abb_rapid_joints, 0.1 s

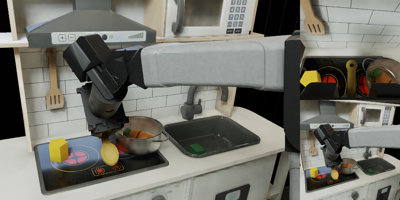R joints 34 101 90 -36 32 22, 415 189 68, 77 -11 -62, -7 -99 9, 13. Camera -120 346 378, 83 -41 -38, -43 -90 5
MoveAbsJ [33.9,101.4,90.4,-36.0,31.6,22.4], vmax, fine, tool0;
g_MoveTo 13.3;

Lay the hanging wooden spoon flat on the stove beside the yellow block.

MoveAbsJ [30.7,110.3,102.0,-46.8,20.7,24.3], vmax, fine, tool0;
g_MoveTo 0.0;
